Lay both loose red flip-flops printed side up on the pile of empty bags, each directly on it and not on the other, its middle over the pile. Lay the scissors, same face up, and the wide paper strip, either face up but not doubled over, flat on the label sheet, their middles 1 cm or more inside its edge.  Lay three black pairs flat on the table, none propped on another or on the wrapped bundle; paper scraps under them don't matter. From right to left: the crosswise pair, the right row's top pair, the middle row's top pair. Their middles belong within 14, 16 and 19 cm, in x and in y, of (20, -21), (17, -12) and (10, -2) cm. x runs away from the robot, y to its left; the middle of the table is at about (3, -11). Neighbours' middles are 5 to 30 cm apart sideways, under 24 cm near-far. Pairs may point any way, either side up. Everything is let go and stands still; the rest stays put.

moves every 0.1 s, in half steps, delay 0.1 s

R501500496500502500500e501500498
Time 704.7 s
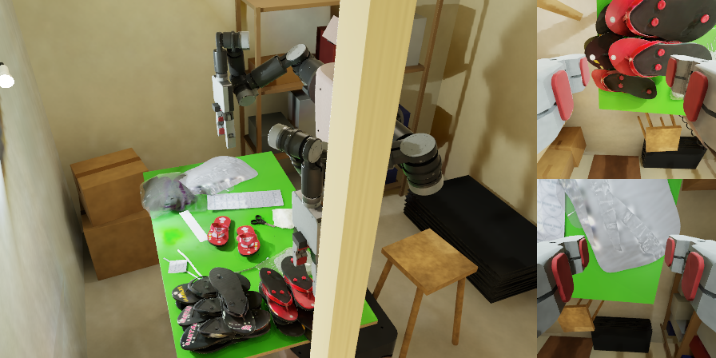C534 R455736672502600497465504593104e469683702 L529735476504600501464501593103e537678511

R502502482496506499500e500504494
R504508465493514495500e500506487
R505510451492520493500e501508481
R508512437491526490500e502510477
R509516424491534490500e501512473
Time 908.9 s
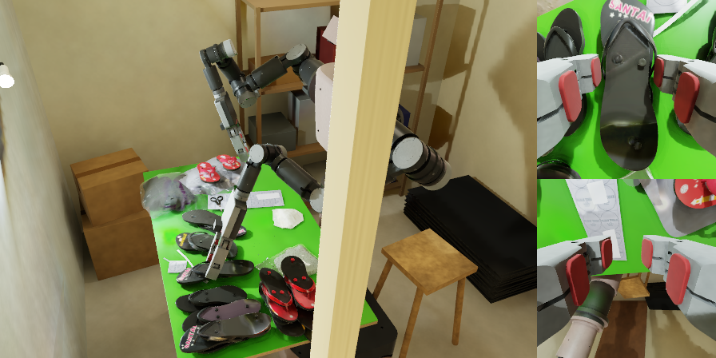C534 R476740643534592482500519598043e468682697 L453767517463589473492526596077e540696514

L501474503
L501472503
L501470503
L501470503
L501474503
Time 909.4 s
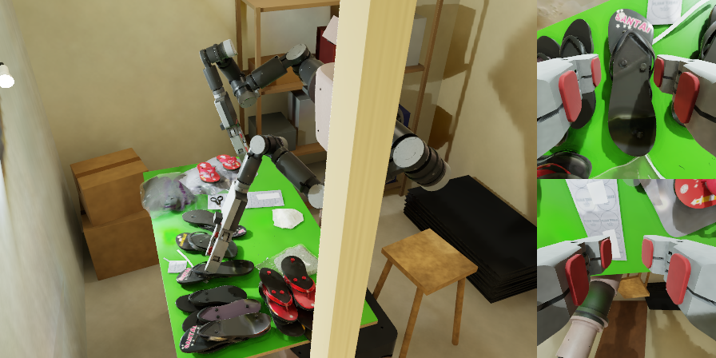C534 R476740643534592482500519598048e468682697 L454759517463589473492526596077e539693514

L501486503
L499496502
hold
hold
hold
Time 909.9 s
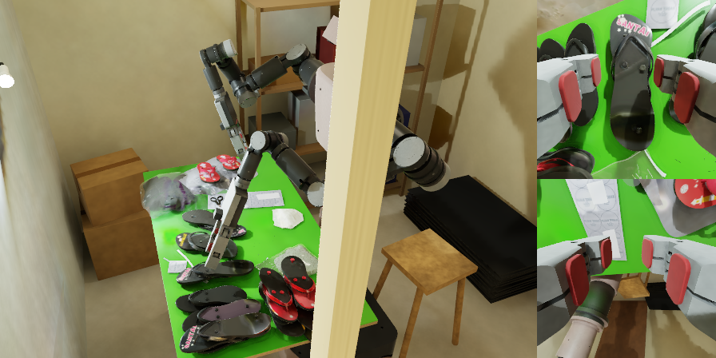C534 R476740643534592482500519598043e468682697 L454758517462589473492525596077e538692515

hold
hold
hold
hold
hold
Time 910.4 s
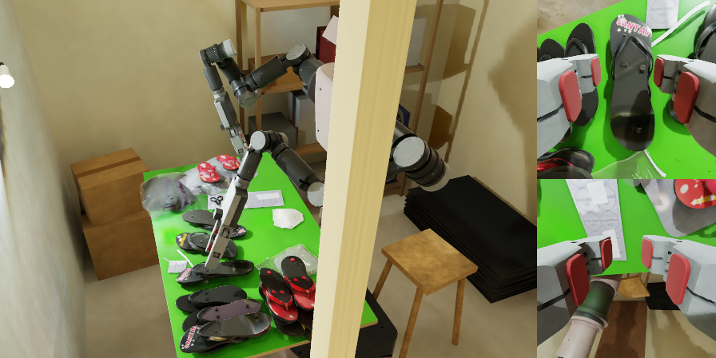C534 R476740643534592482500519598048e468682697 L454758517462589474492525596077e538692515

hold
hold
hold
hold
hold
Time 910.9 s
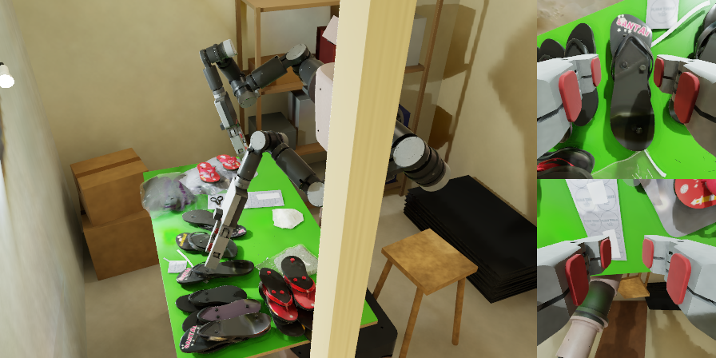C534 R476740643534592482500519598044e468682697 L454757518462589474492525596077e538692515

hold
hold
hold
hold
hold
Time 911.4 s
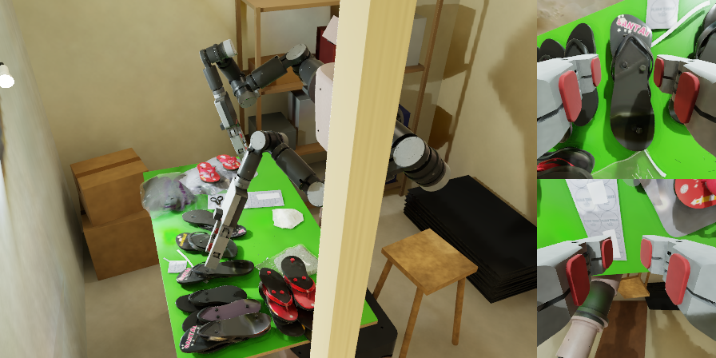C534 R476740643534592482500519598048e468682697 L454757518462589474492525596077e538692515

hold
hold
hold
hold
hold
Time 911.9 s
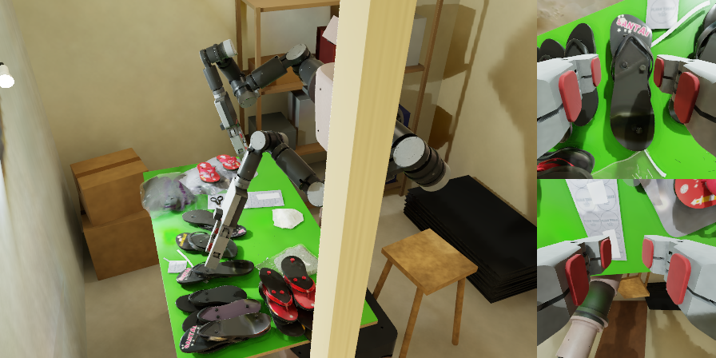C534 R476740643534592482500519598044e468682697 L454757518462589474492525596077e538692515

hold
hold
hold
hold
hold
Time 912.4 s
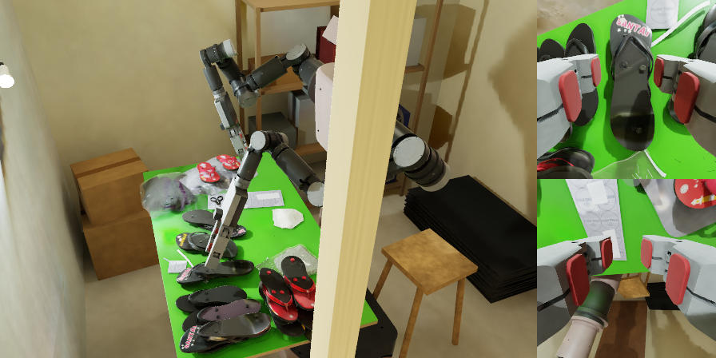C534 R476740643534592482500519598048e468682697 L454757518462589474492525596077e538692515

hold
hold
hold
hold
L500488500
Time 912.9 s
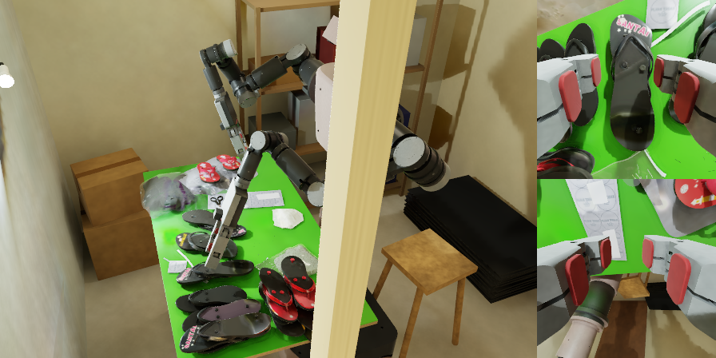C534 R476740643534592482500519598045e468682697 L454757518462589474492525596077e538691515

L500476500
L500472500
L500472500
L500480500
L497492501
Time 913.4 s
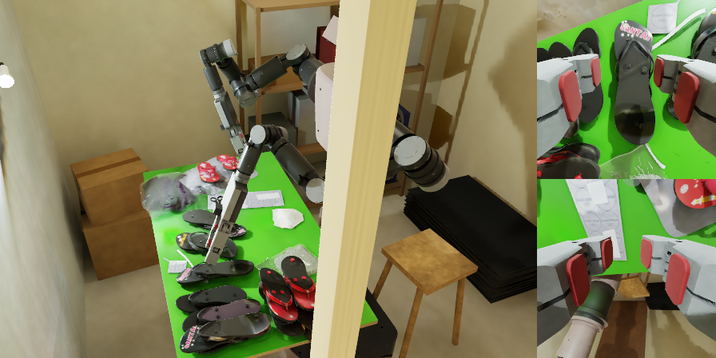C534 R476740643534592482500519598047e468682697 L454752517462589473492526596077e537689515

hold
hold
hold
hold
hold
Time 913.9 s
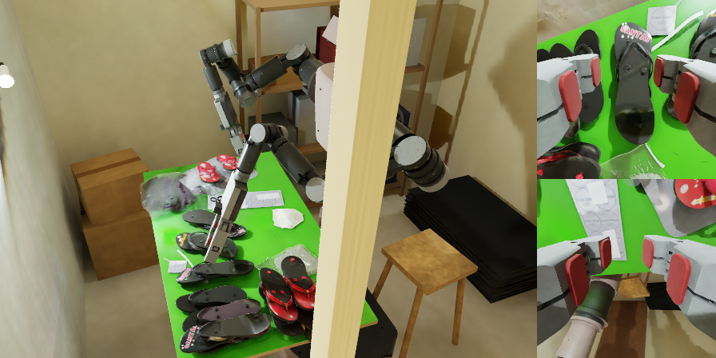C534 R476740643534592482500519598047e468682697 L454751517462589473492525596077e537688514

hold
L504490461e500500477
L511464376501500498500e502498420
L519434313e507486383
L515430342e510482403
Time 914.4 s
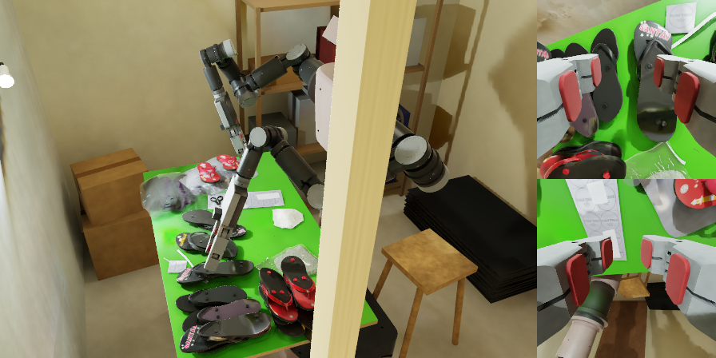C534 R476740643534592482500519598045e468682697 L456744496463589474494525597077e537688505

L507464430e508490456
L500492487
hold
hold
hold
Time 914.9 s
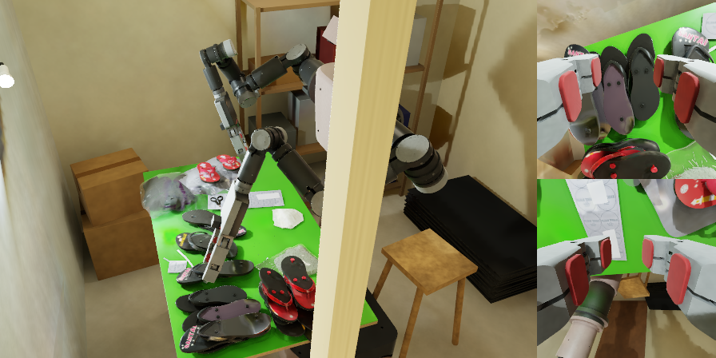C534 R476740643534592482500519598048e468682697 L457739487463589474492525596077e538685496

hold
hold
hold
hold
hold
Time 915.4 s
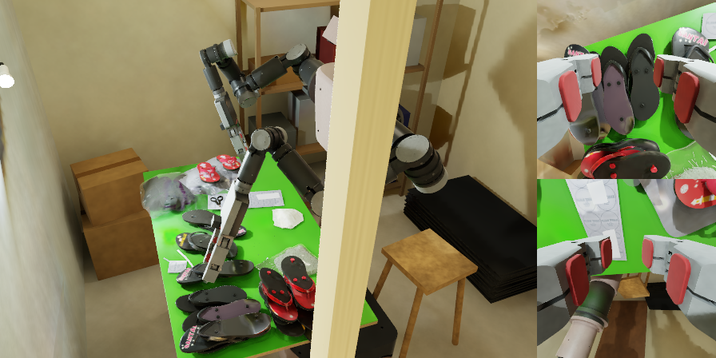C534 R476740643534592482500519598043e468682697 L457739487463589474492525596077e538685496

hold
hold
hold
hold
hold
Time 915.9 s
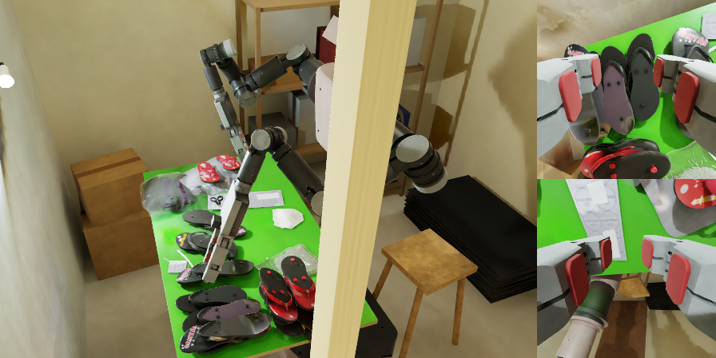C534 R476740643534592482500519598048e468682697 L457739487463589474492525596077e538685496

hold
hold
hold
hold
hold
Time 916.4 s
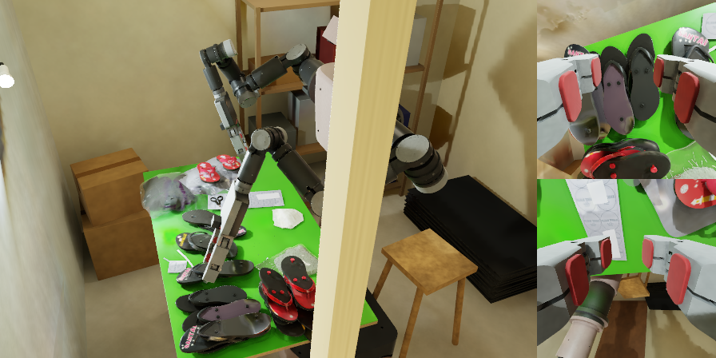C534 R476740643534592482500519598043e468682697 L457739487463589474492525596077e538685496

hold
hold
hold
hold
hold
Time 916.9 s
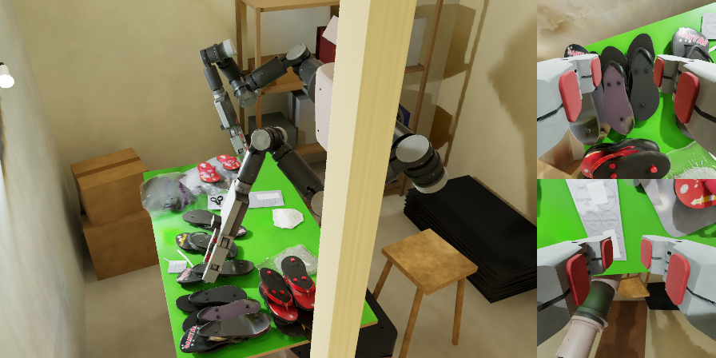C534 R476740643534592482500519598048e468682697 L457739487463589474492525596077e538685496

hold
hold
hold
hold
hold
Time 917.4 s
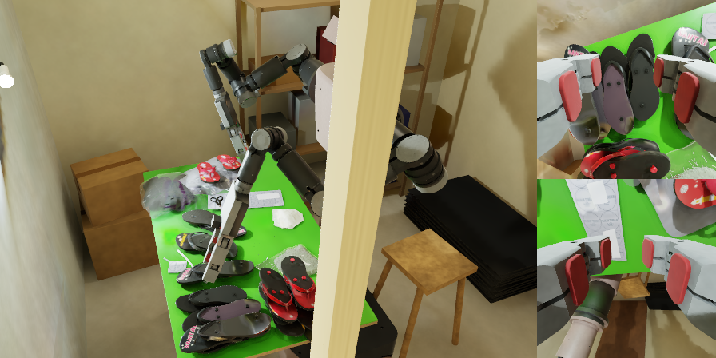C534 R476740643534592482500519598045e468682697 L457739487463589474492525596077e538685496

hold
hold
hold
hold
hold
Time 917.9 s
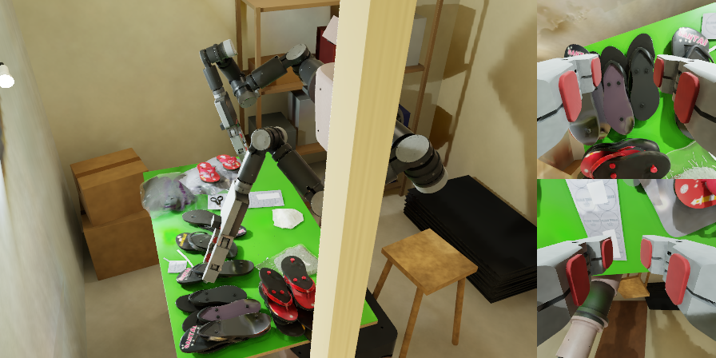C534 R476740643534592482500519598047e468682697 L457739487463589474492525596077e538685496

hold
hold
hold
hold
hold
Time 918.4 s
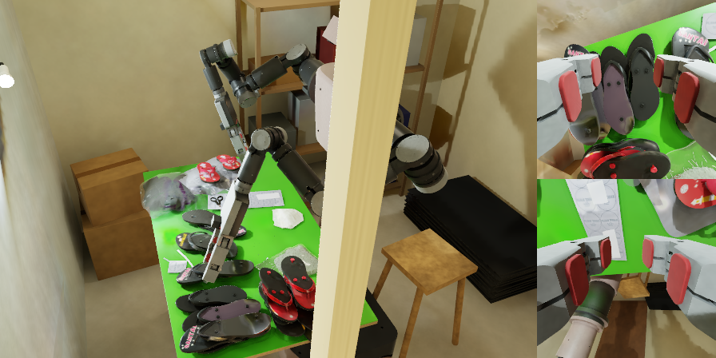C534 R476740643534592482500519598047e468682697 L457739487463589474492525596077e538685496

hold
hold
hold
hold
hold
